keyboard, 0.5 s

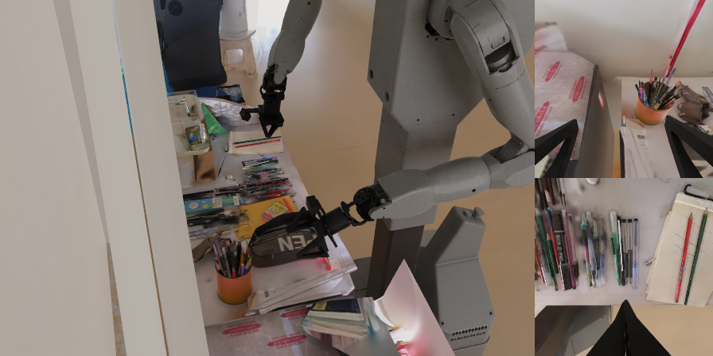R 4 1346 1859, -10 99 -3, -24 0 97, 0. L 73 1213 1207, -88 43 -22, -24 0 97, 89. Base. Head -25 62. Camera 1469, 0 64 77, 100 0 0

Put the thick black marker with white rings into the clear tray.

R> d34 f27 s23 i1 e1 L> x1
